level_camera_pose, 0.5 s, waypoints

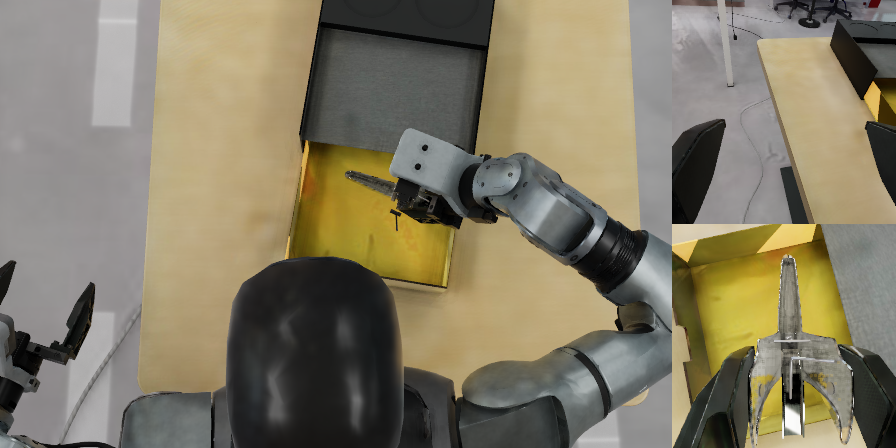R 85 895 227, -53 82 22, 38 0 92, 44. L -290 839 114, 29 26 92, 96 -8 -28, 82. Camera 1027, 0 98 20, 100 0 0
R521724307447582522538500592044 L428710279529526592596492472082

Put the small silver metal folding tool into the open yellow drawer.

R517731305447582521538501593000 L428710278
